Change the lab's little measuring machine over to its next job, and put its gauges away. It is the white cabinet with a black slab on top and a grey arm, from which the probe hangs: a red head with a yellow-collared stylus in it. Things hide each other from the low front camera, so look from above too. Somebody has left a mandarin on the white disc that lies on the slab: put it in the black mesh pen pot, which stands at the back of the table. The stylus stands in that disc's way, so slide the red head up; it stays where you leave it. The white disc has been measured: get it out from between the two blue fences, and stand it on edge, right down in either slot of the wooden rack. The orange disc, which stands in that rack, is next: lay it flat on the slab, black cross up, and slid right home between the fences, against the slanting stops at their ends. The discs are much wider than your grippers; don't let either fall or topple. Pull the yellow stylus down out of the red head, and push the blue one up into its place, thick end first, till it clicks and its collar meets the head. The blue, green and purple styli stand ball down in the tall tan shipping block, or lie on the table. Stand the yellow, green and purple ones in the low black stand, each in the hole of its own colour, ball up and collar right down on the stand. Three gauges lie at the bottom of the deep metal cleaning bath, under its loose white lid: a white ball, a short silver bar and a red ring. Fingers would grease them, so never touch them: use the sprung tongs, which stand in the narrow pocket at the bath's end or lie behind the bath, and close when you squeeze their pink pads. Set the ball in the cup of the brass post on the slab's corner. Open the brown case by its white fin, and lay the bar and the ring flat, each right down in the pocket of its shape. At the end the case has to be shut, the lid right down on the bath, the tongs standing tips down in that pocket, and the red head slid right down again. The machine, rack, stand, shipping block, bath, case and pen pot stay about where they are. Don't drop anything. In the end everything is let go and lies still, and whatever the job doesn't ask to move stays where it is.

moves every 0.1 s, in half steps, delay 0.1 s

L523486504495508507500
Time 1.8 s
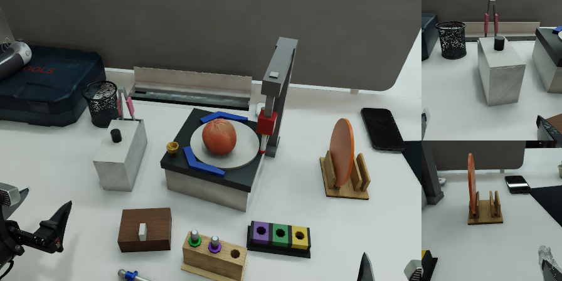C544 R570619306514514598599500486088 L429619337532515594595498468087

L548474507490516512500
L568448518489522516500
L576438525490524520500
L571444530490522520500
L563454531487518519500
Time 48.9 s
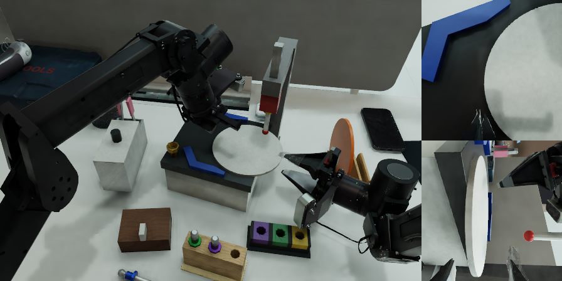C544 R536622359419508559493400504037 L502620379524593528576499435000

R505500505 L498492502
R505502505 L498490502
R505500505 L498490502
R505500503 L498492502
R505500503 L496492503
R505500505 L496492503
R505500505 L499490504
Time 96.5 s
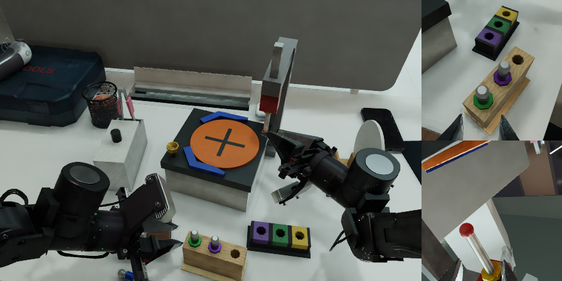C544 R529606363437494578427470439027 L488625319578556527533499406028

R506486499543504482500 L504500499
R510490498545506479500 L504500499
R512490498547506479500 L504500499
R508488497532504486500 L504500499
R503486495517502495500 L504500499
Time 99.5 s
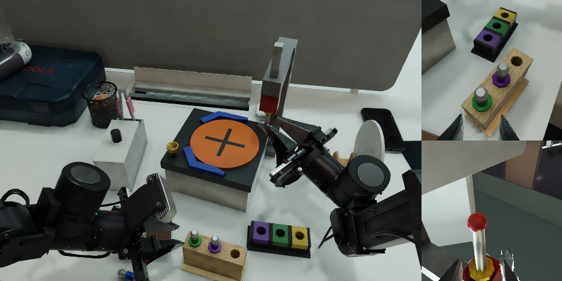C544 R527603367437477575423502436027 L488625319579556526532499405028

R492504512
R490502514
R489502516
R489502516
R492504512
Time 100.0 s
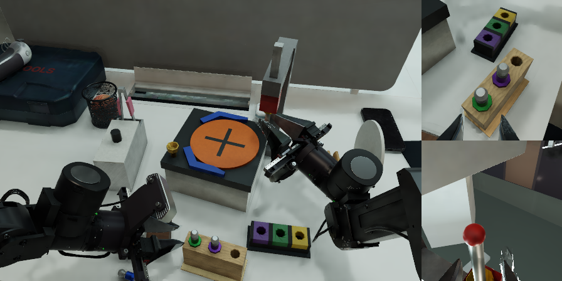C544 R525602370437478575423502436027 L488625319579556526532499405028

R495504507
R499506504
R499506504
R499504504
R499504504
R499504504
R499504504
R499504504
R499504504
R498504502
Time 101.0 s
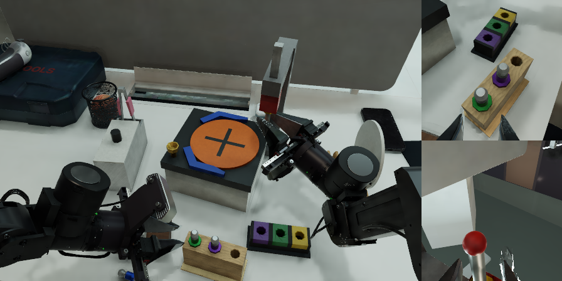C544 R524602371438478575423501436027 L488625319579556526532499405028

hold
hold
R500500500500502500472
R500500500500502500472
R500500500500500500486
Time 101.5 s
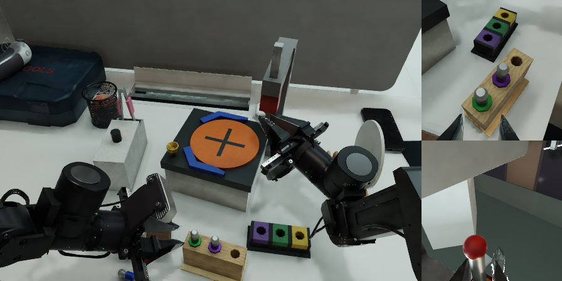C544 R524602371438478575423501437009 L488625319579556526532499405028

R500500500500500500492
R500500498500500500492
R500502498500500500492
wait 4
R500516500
R500528500
R500536498
R500532498494498499492
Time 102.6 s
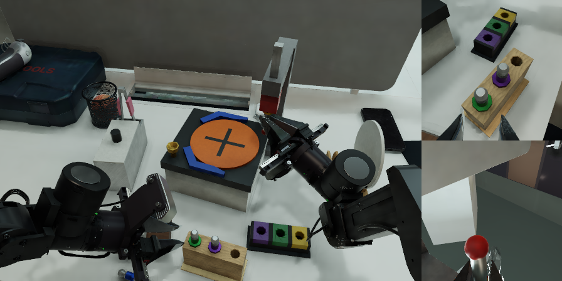C544 R524605371439477576422502438009 L488625319579556526532499405028

R500526498
R500512498
R500514498
R500512498
R500510498
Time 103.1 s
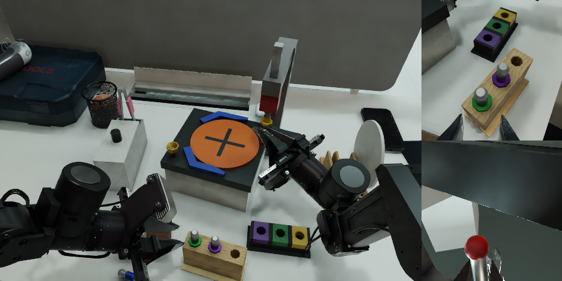C544 R524611371439480576422500437009 L488625319579556526532499405028

R500510498
R500504498
hold
R500496498
R500496498
